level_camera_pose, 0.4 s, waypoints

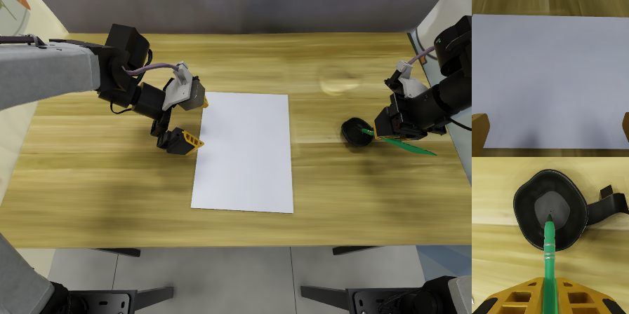R 304 462 267, -27 96 7, 96 27 -2, 7. L -72 461 292, 80 60 -4, -3 -3 -100, 94. Camera 539, 1 91 42, 100 -1 0
R576615317473596507596527498007 L482615323580560496497497400094

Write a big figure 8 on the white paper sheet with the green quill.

R576615317472596508596528498000 L483614323581558495495498400094
